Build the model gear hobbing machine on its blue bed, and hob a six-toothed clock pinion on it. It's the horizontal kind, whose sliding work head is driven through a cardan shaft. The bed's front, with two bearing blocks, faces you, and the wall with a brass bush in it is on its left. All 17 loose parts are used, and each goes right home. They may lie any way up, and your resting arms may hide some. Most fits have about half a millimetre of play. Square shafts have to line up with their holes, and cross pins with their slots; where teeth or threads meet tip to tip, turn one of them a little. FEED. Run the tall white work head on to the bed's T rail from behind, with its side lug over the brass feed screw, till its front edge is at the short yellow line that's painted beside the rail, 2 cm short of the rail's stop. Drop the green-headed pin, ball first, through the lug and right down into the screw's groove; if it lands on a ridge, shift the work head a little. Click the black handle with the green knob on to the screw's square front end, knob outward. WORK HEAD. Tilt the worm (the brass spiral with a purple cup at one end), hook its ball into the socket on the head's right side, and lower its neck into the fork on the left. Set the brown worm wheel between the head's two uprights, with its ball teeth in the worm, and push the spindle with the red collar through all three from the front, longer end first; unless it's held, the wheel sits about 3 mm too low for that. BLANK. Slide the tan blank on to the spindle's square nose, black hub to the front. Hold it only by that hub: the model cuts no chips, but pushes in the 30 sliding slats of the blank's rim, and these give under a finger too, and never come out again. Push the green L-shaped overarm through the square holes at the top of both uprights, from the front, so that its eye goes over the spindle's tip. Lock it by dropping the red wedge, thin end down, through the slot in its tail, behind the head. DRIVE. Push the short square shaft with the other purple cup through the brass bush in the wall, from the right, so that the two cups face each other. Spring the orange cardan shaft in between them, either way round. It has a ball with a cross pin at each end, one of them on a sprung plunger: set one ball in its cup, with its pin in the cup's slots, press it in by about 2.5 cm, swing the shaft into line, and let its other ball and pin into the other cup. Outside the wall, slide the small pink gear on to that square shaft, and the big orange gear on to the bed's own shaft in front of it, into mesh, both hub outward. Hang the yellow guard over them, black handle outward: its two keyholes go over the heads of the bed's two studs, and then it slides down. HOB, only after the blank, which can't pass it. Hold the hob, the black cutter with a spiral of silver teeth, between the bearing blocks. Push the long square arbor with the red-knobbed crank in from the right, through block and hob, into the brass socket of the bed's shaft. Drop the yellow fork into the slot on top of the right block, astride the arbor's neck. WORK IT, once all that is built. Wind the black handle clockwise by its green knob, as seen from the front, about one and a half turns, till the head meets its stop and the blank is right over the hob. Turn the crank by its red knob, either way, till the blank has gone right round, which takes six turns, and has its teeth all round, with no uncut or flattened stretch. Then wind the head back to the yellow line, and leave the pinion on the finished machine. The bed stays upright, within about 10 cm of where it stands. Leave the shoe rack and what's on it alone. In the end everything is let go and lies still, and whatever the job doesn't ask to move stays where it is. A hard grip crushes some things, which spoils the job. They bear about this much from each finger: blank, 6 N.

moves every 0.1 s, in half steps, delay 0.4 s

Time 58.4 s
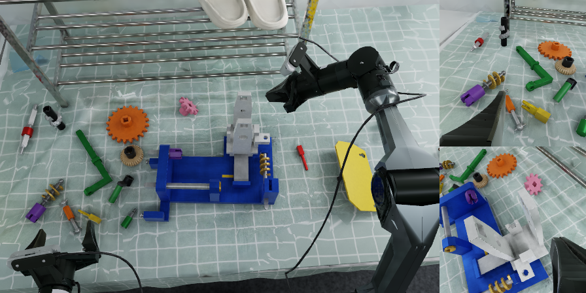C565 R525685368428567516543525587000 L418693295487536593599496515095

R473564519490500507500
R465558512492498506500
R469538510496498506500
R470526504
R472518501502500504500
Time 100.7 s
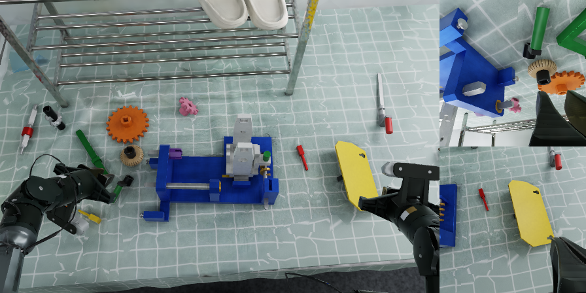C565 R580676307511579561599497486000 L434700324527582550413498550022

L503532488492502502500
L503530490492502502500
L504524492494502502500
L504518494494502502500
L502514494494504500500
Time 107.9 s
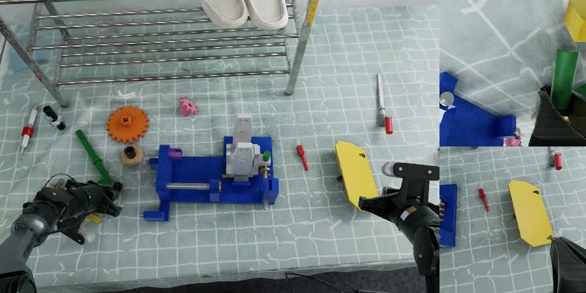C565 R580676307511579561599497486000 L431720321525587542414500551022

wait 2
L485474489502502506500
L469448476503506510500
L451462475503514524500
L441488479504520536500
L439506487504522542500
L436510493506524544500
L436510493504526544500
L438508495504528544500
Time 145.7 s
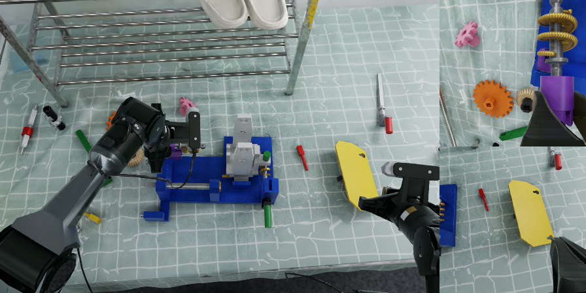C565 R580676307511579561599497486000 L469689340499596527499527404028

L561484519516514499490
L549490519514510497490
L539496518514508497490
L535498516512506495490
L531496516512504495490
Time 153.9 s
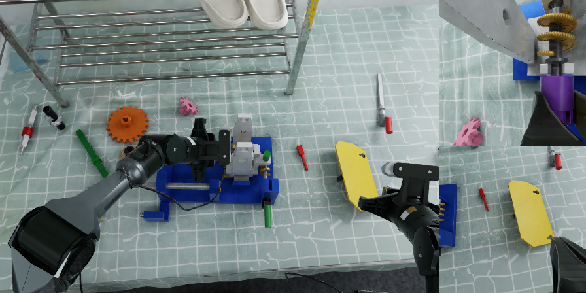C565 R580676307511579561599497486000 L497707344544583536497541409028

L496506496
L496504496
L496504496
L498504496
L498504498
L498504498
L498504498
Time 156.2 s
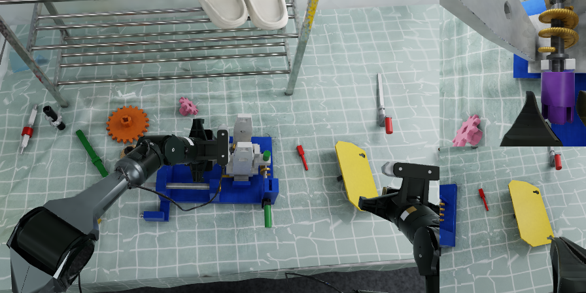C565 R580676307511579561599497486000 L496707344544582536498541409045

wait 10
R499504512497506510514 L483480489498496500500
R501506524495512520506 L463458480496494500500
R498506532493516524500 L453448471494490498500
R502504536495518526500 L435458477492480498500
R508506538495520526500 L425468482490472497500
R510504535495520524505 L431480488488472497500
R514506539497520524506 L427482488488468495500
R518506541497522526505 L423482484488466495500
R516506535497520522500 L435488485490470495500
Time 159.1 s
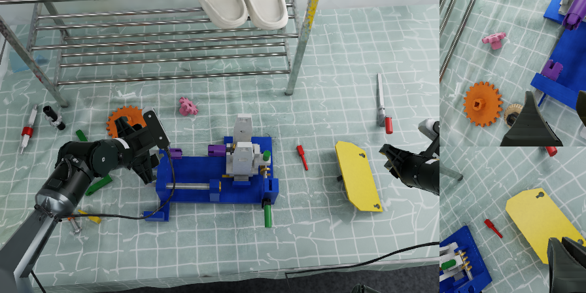C565 R589684325494588548579534448006 L462685337530583548546532417045

R548510535505528524500 L438498467492464494500
R562516537505532528500 L426496460492456492500
R568518536506534530500 L424496456492454492500
R574520534506536528506 L428498454494454492500
R577520530508536528506 L430500452494452492500
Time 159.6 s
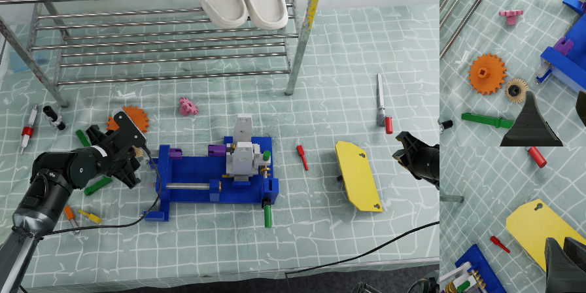C565 R597687331489587549564544437012 L450681332522583551563528428045

R581522526508536528505 L433504450495452490500
R583522524508536528500 L435506448495452490500
R585522519509536526500 L439506447496454492500
R585522515511536525500 L443506447496456492500
R560514509509526517500 L460508464498468494500
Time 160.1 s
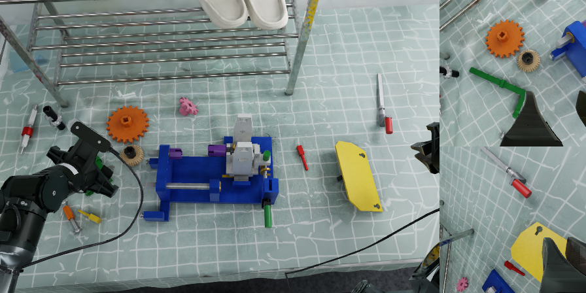C565 R611692337484583554537556425017 L436678324510583555584522451045

R560516503509526517508 L464510466498468494500
R566520500507526518508 L462510462500466492500
R556516499507522514500 L468510468498472494500
R556518497507522514500 L468510466500472494500
R554518495507522514500 L470512466500472494500
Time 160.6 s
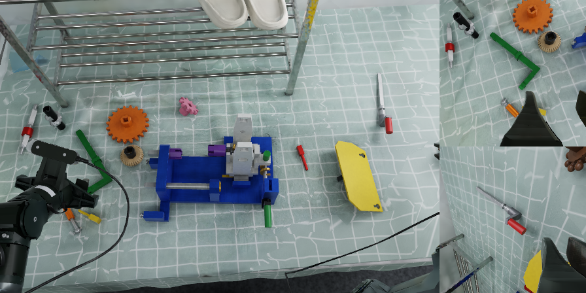C565 R626698339484578561509563423021 L425676314498583556596518477045

R554518495507522514500 L472512466500472494500
R548514493507520512500 L476512471498474494500
R540510494507516510500 L479512477498478496500
R536506496506514508500 L483512481498482496500
R530504498506512506500 L487512483498486496500
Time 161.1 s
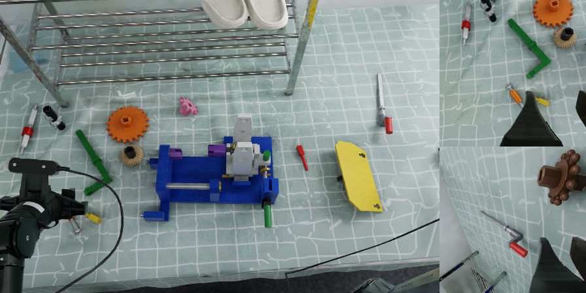C565 R637703338486574566490565425026 L418676308490581557599514497045

R524502497506510504500 L489512485498488498500
R522502497506510504500 L491514487498490498500
R522502497504508504500 L491514487498490498500
R522502499504508504500 L491512487498490498500
R520502499504508504500 L491512489498492498500
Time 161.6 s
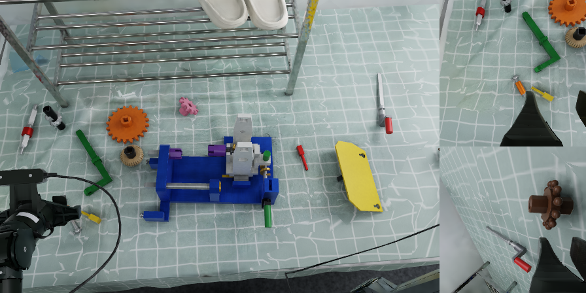C565 R645707337488572569478566428026 L415676304485581557599511510045

R512500499504506502500 L492512492498494498500
R508496500 L494512494
R506496500 L498512496
R504496500 L500512498
R504496500 L502512500
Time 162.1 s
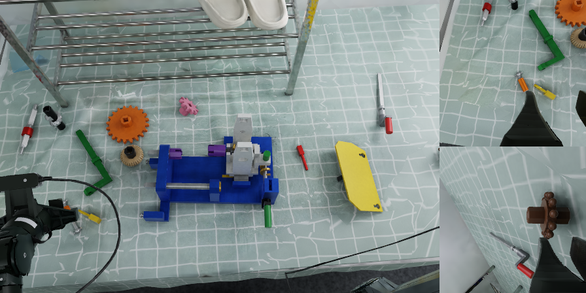C565 R648708336489570570473566430026 L413676302482581556598511516045

R504496500 L502512500
R504496500 L502508500
L502504500
hold
hold
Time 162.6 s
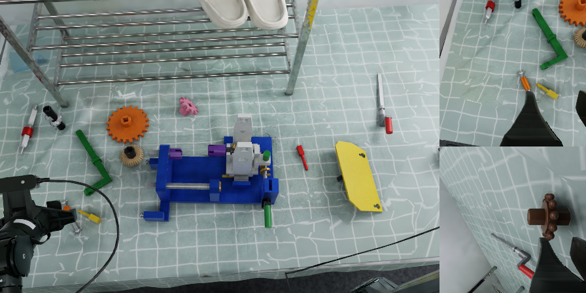C565 R648708336490570571472566431026 L412676301482581556598511517045

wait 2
R495518510498490508495
R491532520495484514495
R485540521495480518500
R479536523495484514500
R479528521498488508500
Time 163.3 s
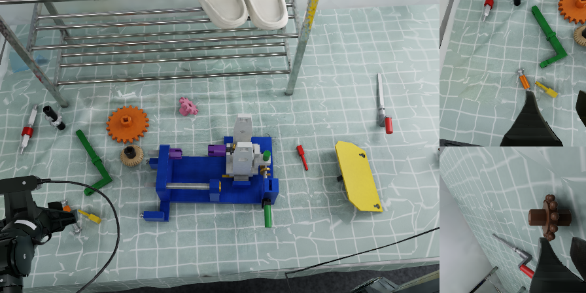C565 R649708337490570571472567431025 L413677301482581555598510517045

R481520521498492502500
R485516519
R491512518
R495512518502500500500
R497512518
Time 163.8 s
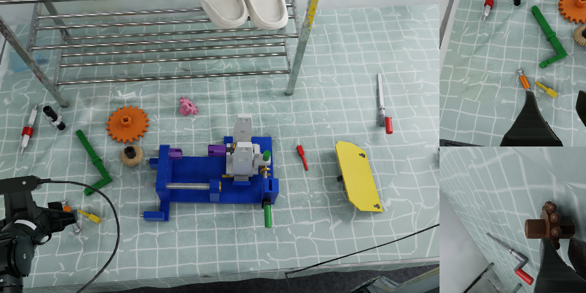C565 R649714340481570569473564428022 L413677301482581555598510517045

R497510514
R496508508
R498504502498502502500
hold
hold
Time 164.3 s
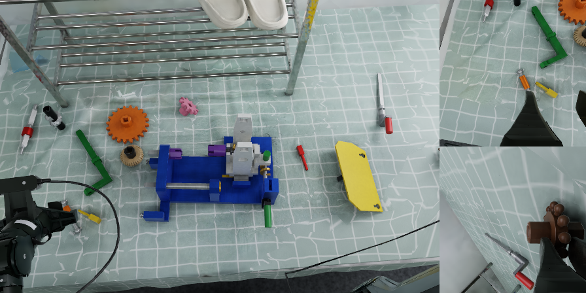C565 R648717343480569569474564428022 L413677301482581555598510517045

R496500502
R496500502
R496502502
R496500502
hold
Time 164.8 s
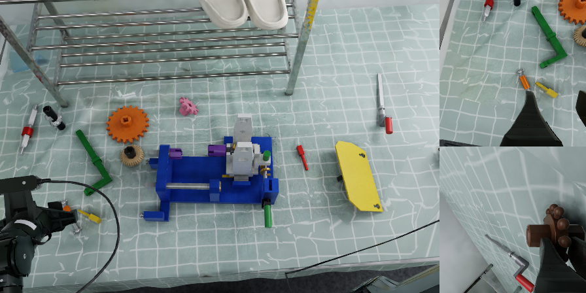C565 R648717344481569569473564428022 L413677301482581555598510517045

hold
hold
hold
hold
R500500500500498498478
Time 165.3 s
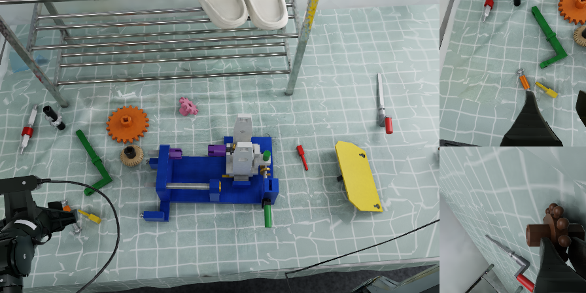C565 R648717344480570569472564428022 L413677301482581555598510517045

R500500500500500500478
R500502500500500500489
R500502498500500500489
R500502498500500500489
hold
R480468507498496504490
R461434514496492506490
R438430527495490510490
R424436538497488512490
R422454540497486514490
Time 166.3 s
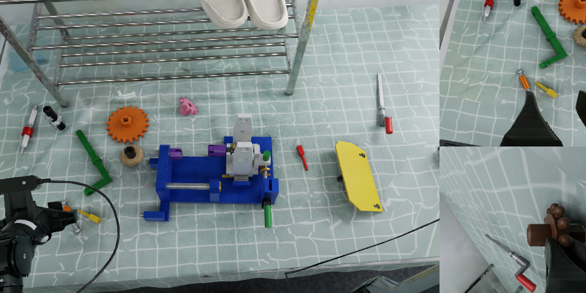C565 R648717344480570569473564428012 L413677301482581555598510517045

R420464538495488514490
R418464536493488514490
R422464534493490512490
R418464530493488512490
R414466527491488512490
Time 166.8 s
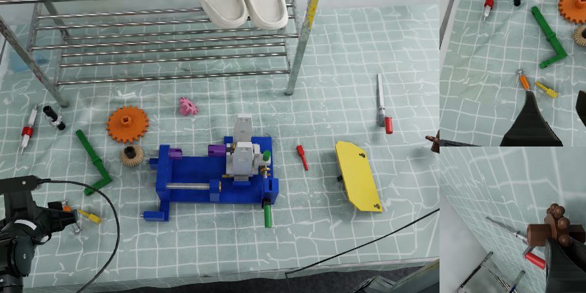C565 R636709350472571564473558423012 L413677301482581555598510517045

R417466526491488512490
R415466521491490512490
R413466519491490512490
R415466516491490510490
R413468511489490509490
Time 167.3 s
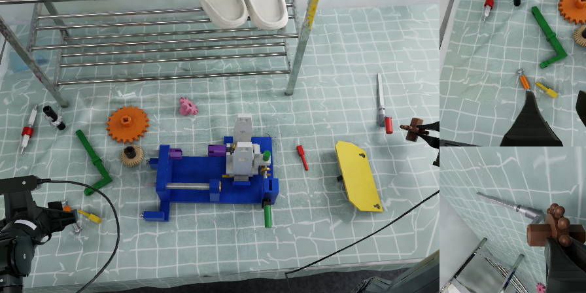C565 R619706356462573557475551418012 L413677301482581555598510517045

R411468509489490509490
R413468507489490509490
R414468503489490509490
R412468501488490507490
R414468497488490507490
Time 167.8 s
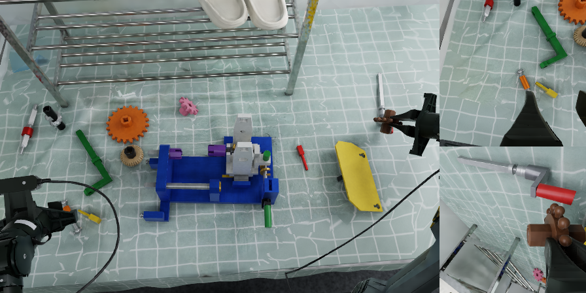C565 R602702360454574548477543412012 L413677301482581555598510517045

R414468493488490507490
R412468491488492507490
R414470489488492505490
R415470485486492505490
R413470481486492505490
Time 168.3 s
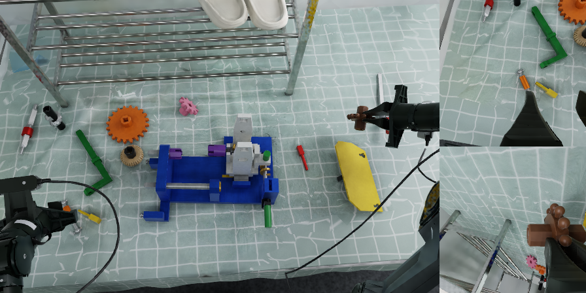C565 R585699361447576538482533408012 L413677301482581555598510517045

R417470480486492505490
R417470476486492503490
R417470472486492503490
R419470470486492503490
R420470468486492501490
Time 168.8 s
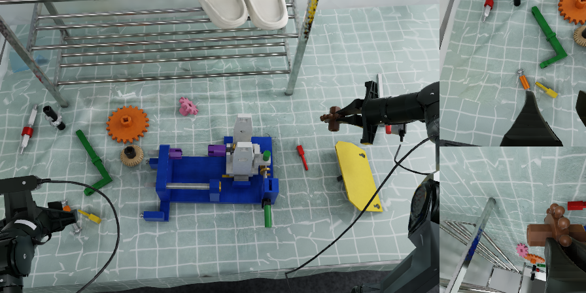C565 R568696359443578527486524404012 L413677301482581555598510517045

R418470466486494501490
R422470466486494501490
R424470464486496501490
R426472460486494501490
R432474462488496501490
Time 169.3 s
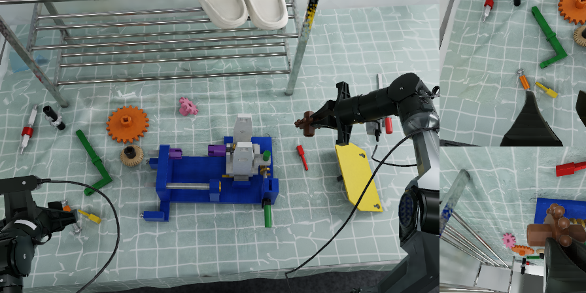C565 R551693354441579516491514401012 L413677301482581555598510517045

R451478471492496502490
R459480478494498500490
R463484482494498500490
R465484484
R467484486496498500490
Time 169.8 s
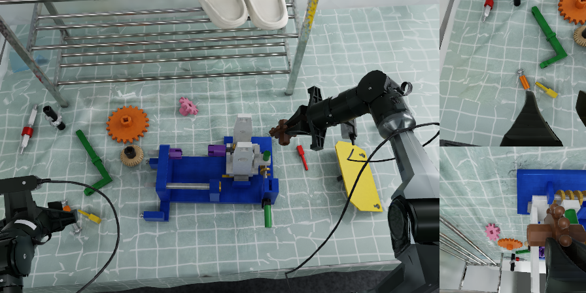C565 R536690347441580506495505400012 L413677301482581555598510517045

R473484489
R478486493
R480486493498500500490
R482486495
R482486495498500500490
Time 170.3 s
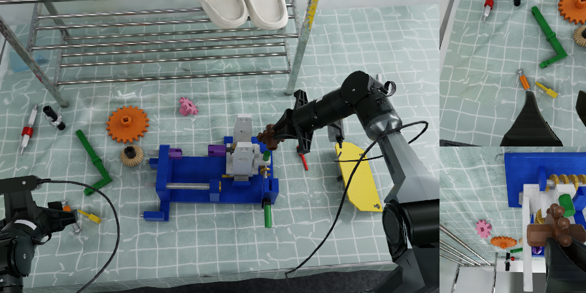C565 R529689344442581502497501400012 L413677301482581555598510517045

R484488495
R490488497
R494490498
R498490500
R498492500
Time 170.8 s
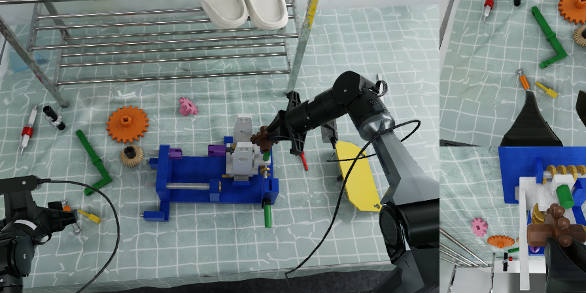C565 R525689343442582501497499400012 L413677301482581555598510517045

R498492500
R498492498
R498494498
R498494498
R498496498
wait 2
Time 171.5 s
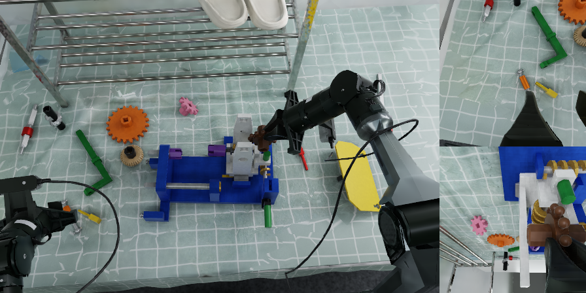C565 R524688343442581501497499400012 L413677301482581555598510517045

hold
R494500502502500502490
R486502505504502502490
R480502505
R476504505502502504490
R476504505
R476504507500504504490
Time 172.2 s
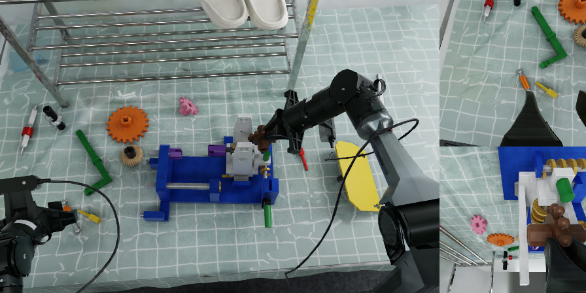C565 R524687343442581501498499400012 L413677301482581555598510517045

R476506507500504504490
R474508507500504504490
R474508507
R472510506
R472510506
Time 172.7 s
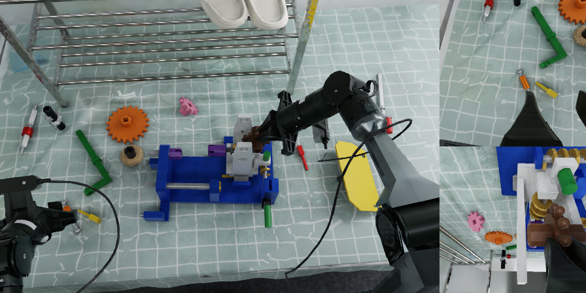C565 R520687342442581500498499400012 L413677301482581555598510517045

R472510505
R474510507
R476512507
R482516505500500504490
R488520503
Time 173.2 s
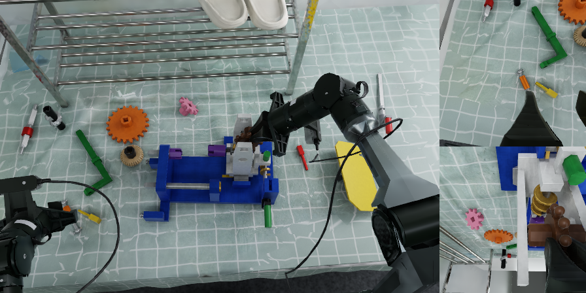C565 R516688342441581501498500400012 L413677301482581555598510517045

R492520502
R494524504
R496524504
R498522502498500500490
R500518498
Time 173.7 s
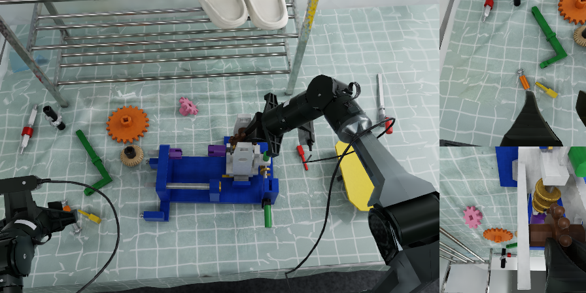C565 R513689342441581501498500400012 L413677301482581555598510517045

R500516498
R500514500
R500512500
R500512500
R498512500
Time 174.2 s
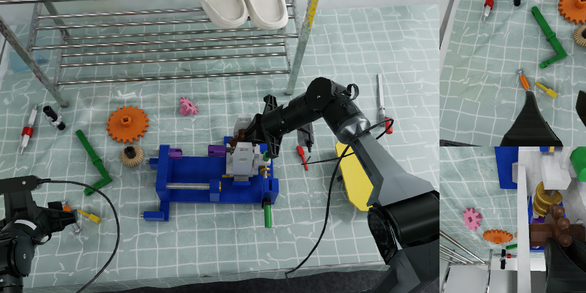C565 R513691342441580501498500400012 L413677301482581555598510517045

R498512500
R498510500
R498508500
R500506500
hold
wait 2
